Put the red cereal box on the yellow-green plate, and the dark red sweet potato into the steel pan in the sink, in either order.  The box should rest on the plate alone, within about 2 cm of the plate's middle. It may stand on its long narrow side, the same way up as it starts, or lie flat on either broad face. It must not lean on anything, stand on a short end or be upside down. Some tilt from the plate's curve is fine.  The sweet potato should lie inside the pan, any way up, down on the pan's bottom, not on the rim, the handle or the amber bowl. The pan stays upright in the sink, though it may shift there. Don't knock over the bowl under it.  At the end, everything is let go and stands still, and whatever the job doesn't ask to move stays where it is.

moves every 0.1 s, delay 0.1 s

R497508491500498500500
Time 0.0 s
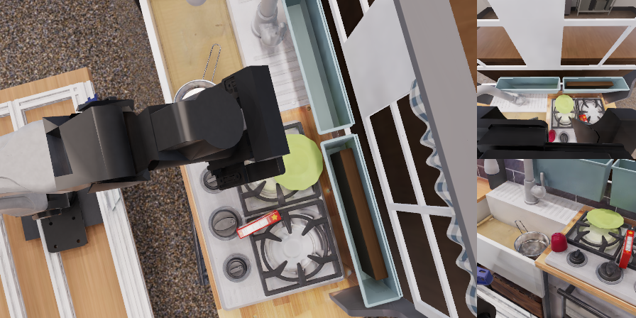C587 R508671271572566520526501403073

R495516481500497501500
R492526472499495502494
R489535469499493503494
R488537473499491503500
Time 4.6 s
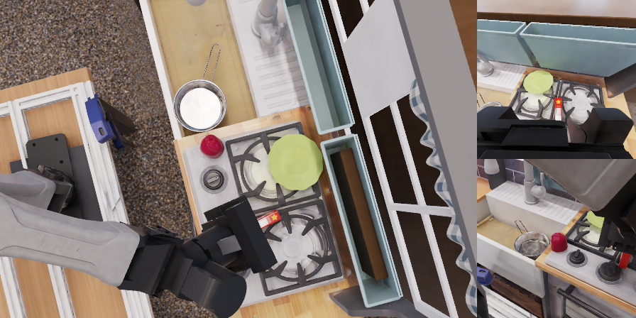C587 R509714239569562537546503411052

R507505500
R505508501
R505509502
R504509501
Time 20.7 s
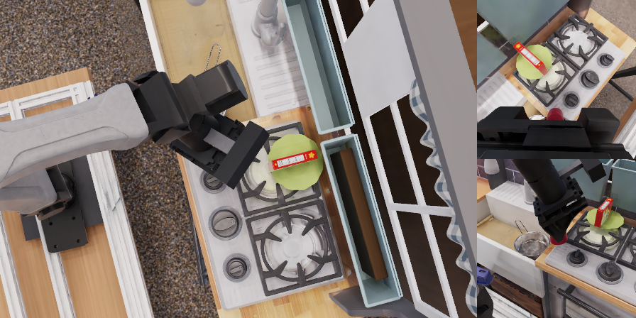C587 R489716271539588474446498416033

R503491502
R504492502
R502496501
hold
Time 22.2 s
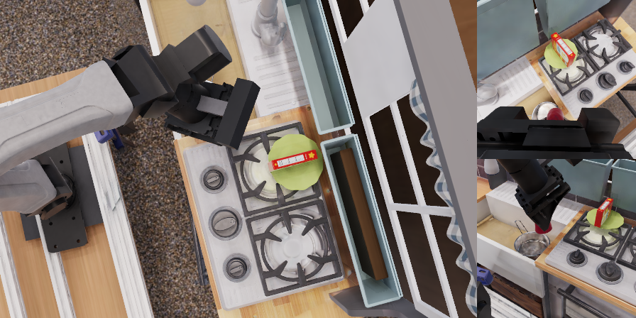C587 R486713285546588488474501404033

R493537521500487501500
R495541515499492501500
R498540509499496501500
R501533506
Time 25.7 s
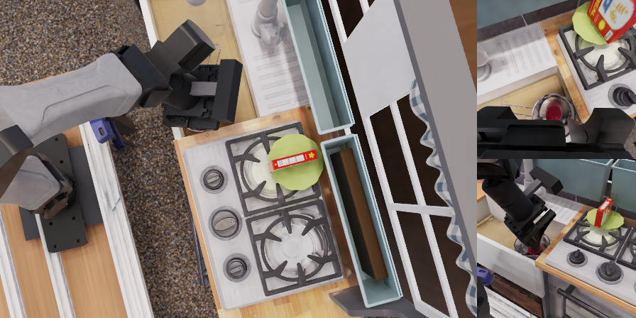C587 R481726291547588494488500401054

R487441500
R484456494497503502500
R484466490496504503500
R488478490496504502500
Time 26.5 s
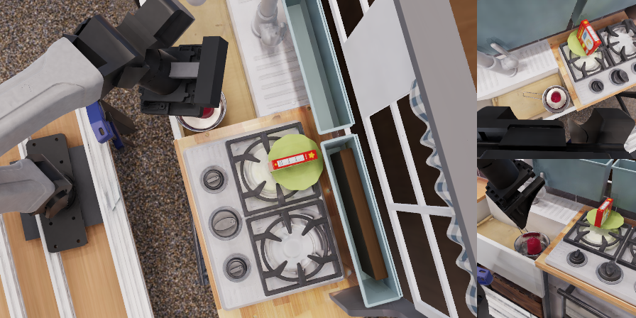C587 R476710292545589493488499401054

R504489500501503497500
R504490500501502497500
R503493500
R501497499
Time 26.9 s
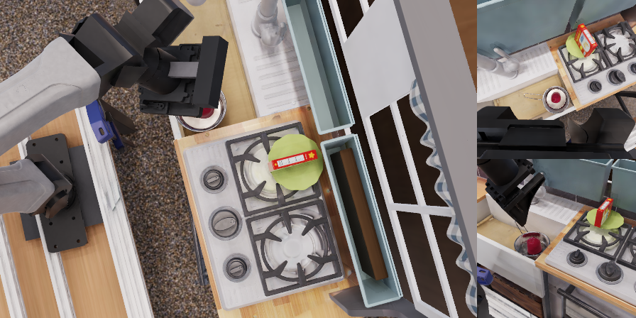C587 R477707292547588493486500401054

hold
hold
hold
hold
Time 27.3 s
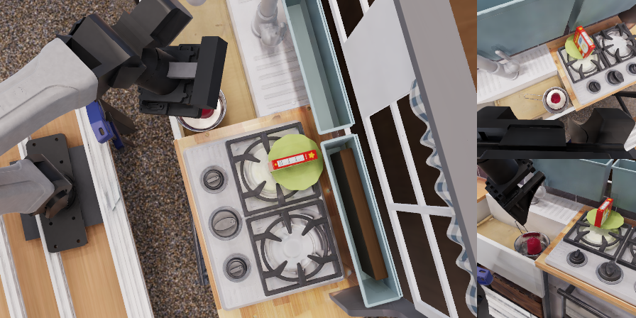C587 R477707291547588493485500401054

hold
hold
hold
hold
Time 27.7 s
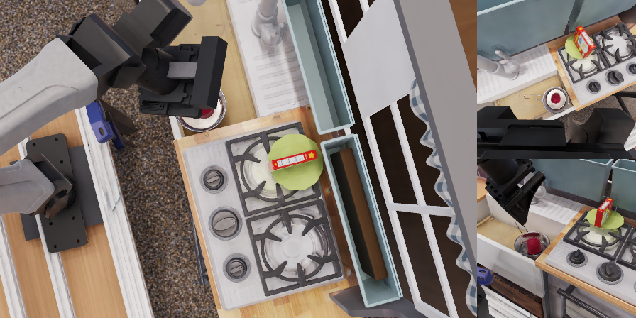C587 R477707291547588493485500401054

hold
hold
hold
hold
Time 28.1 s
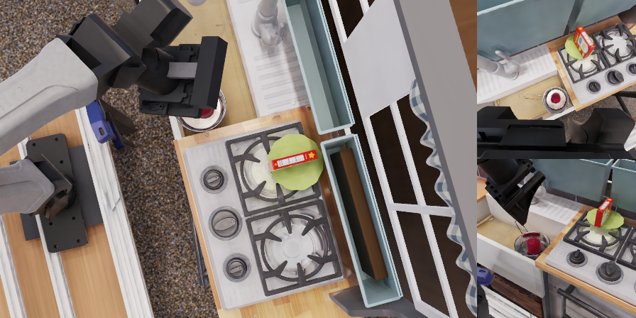C587 R477707291547588493485500401054

hold
hold
hold
hold
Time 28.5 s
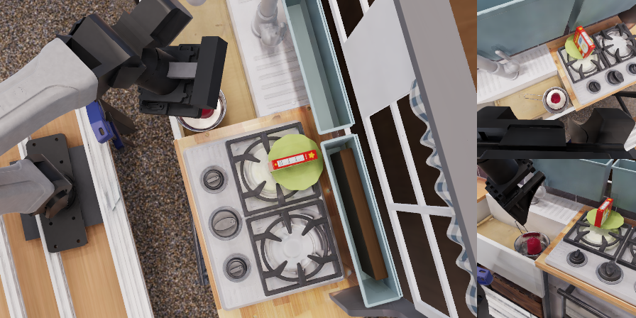C587 R477707291547588493485500401054

done
